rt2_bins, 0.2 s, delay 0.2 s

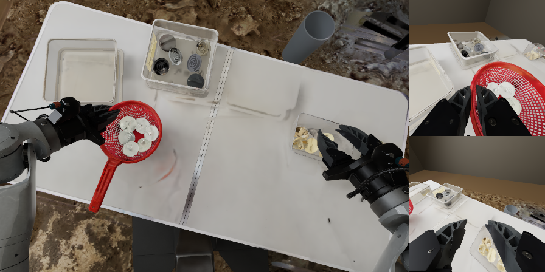R 359 -298 237, 79 23 -57, 27 -96 -1, 42. L 443 203 111, 47 -61 -64, -65 -73 22, 5. Camera 295 -2 718, 13 -5 -99, -2 -100 5

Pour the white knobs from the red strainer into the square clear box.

0 127 124 126 130 128 125 122 153 163 145 137 121 143 255
